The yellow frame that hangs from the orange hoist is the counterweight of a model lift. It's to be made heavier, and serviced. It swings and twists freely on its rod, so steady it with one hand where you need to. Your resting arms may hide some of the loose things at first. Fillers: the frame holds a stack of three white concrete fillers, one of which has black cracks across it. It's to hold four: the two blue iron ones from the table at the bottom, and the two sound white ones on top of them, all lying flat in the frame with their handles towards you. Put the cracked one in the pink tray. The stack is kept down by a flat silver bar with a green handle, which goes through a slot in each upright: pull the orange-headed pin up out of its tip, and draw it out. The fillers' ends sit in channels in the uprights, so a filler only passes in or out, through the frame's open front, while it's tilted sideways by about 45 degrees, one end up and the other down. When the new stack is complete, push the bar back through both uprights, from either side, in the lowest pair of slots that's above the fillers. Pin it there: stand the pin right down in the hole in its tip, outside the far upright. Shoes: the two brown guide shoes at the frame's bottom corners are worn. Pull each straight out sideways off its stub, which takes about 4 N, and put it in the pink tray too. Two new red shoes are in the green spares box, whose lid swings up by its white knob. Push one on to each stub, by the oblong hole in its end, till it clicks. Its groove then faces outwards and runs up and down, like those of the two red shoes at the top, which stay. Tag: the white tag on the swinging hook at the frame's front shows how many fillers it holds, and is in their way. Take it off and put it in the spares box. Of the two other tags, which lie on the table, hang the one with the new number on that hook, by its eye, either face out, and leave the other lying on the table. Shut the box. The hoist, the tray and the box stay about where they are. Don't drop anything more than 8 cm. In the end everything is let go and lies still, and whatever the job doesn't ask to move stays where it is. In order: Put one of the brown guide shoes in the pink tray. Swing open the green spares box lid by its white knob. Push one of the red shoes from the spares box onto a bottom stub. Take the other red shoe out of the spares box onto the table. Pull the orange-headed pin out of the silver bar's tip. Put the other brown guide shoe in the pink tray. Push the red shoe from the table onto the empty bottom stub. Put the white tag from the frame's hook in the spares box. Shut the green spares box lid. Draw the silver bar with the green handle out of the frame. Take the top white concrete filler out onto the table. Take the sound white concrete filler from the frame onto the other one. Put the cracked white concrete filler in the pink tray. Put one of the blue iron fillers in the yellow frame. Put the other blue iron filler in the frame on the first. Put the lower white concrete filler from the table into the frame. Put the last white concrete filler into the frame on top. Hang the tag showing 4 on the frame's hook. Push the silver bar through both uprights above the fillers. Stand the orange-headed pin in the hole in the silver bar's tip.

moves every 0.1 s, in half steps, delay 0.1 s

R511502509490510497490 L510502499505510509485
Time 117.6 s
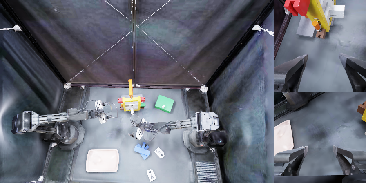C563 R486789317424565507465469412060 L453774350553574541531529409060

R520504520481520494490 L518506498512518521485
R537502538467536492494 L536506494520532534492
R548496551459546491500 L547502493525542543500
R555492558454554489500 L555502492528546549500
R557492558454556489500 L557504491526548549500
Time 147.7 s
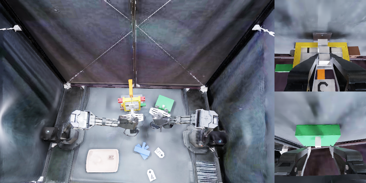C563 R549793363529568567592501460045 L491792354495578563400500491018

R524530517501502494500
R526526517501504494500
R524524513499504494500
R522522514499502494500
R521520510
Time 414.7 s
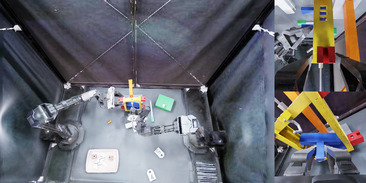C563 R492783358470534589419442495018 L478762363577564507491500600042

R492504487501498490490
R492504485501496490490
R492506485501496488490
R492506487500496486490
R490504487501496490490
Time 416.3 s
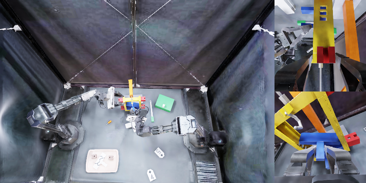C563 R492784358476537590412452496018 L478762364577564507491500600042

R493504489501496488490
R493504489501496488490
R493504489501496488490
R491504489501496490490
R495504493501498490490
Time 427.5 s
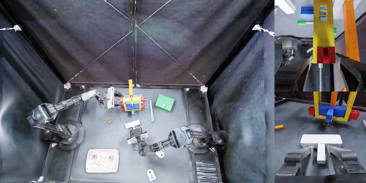C563 R493802326469545584406500466033 L478762364577564507491500600042

R502504500
R502506500
R502506500
R504506502
R502506500
R502506500
R502506500
R502506502
R502506500
R502506500
R502504500
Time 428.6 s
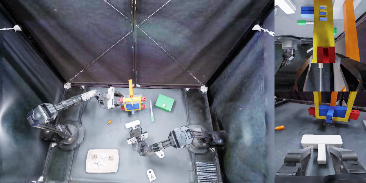C563 R492802326469545584406499466033 L478762363577564507491500600042

R502504502
R502504502
R502504502
R502504500
R502504502
R502504502
R502504500
R502504502
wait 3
R502502500500500498467
R502502500500500498467
R500500502500500500481
R500500500500500500483
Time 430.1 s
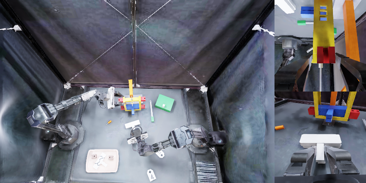C563 R493803326469545584406499466018 L478762363577564507491500600042

R500502500500500498483
R500502500500500498483
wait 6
R500478500
R500454500
R499432510497506523490
R498414518493514547490
R500412532491522565490
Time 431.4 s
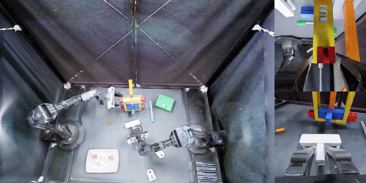C563 R493798326469545584405494468018 L478762363577564507491500600042

R500416538490524572490
R503420544491524576490
R503422544489522576490
R501432548490516568490
R500440552493512559490
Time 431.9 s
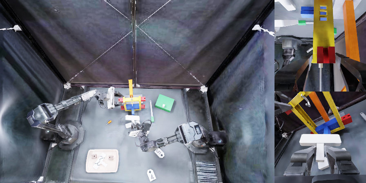C563 R493784333463535586419443489018 L478762363577564507491500600042

R498458555496506535490
R498472553500502516490
R500480534501500506490
R502482518
R500482504
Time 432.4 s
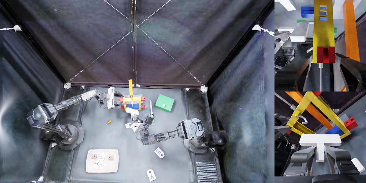C563 R493779343462531587431428495018 L478762363577564507491500600042

R500482502
R500484502
R500488502
R500488502
R500488502
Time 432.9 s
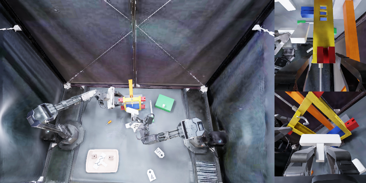C563 R493778343461530587431428495018 L478762363577564507491500600042

R500488502
R502490502
R500488502
R500494502
R500494502
R500494502
R500494502
R500494502
R500494502
R500496502
R500498502
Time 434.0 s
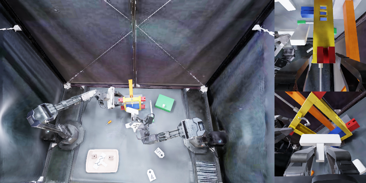C563 R493777343461530587432427494018 L478762363577564507491500600042

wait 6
R502508500500500498490
R504518500502500496490
R504518514504502498490
R503518530504504500490
R503518540
R501520546
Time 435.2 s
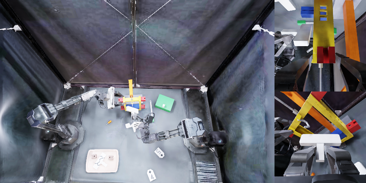C563 R493777347461528588433426494018 L478762363577564507491500600042

R497518545
R493516543
R490510539500500498490
R486506536
R490500519500498500490
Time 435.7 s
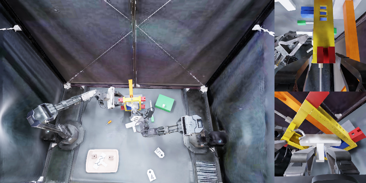C563 R493778356462528588433426495018 L478762363577564507491500600042

R499496508
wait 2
R496504496
R494512497502500496490
R494512497
R494514497501500492490
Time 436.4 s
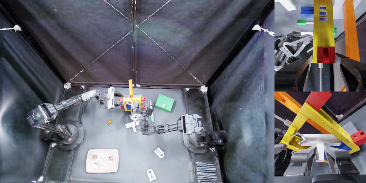C563 R493777358461528588433426494018 L478762363577564507491500600042

R494516499501502488490
R493516495500500486490
R493516495500500486490
R493514495500500486490
R493514495500500486490
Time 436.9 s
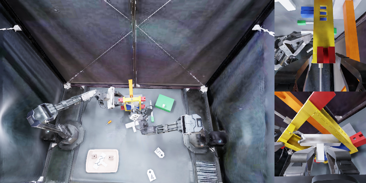C563 R493778359464531588427432494018 L478762363577564507491500600042

R495514493501502488490
R495514493503502488490
R493514491502500486490
R491514491500498486490
R491514491500498486490
